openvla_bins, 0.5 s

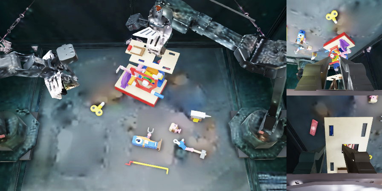R 62 -156 897, 2 47 88, -36 82 -44, 36. L -220 -46 835, 57 17 80, -36 -83 43, 18. Camera 961, 1 -45 -89

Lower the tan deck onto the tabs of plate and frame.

116 132 147 128 136 144 0 128 128 128 128 128 128 80
